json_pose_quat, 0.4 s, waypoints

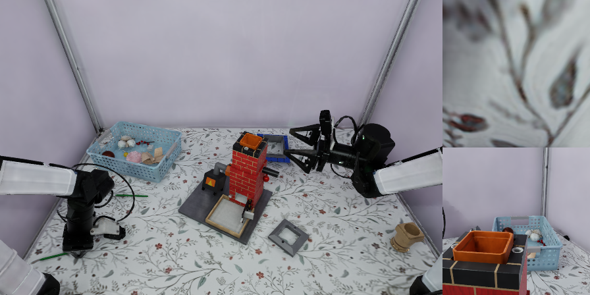R 358 -162 245, 33 94 7, 94 -33 2, 91. L 183 416 16, -10 32 -94, -96 -29 0, 45. Camera -184 17 678, 77 1 -64, 1 -100 -1
{"right": {"position": [0.358, -0.162, 0.245], "rotation": [0.417, -0.552, -0.399, -0.602], "gripper": 0.091}, "left": {"position": [0.183, 0.416, 0.016], "rotation": [0.100, -0.792, 0.587, 0.135], "gripper": 0.045}}

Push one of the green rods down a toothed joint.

{"right": {"gripper": 0.092}, "left": {"position": [0.182, 0.417, 0.013], "rotation": [0.101, -0.791, 0.588, 0.136]}}
